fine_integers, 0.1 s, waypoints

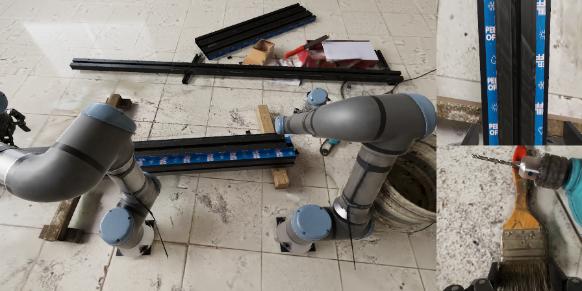R 572 -486 15, 31 -17 -94, -47 -88 0, 57. L 295 702 300, 0 0 -100, 100 6 0, 88. Camera -184 -25 1021, 52 0 -85, -2 -100 -2
57204,-48643,1534,29152,-7362,5328,5723,29540,70215,29953,-21526,-22847,63,8760

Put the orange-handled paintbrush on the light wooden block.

58259,-45662,2534,30211,-3914,5517,1711,29531,70226,29951,-21465,-22896,76,8760
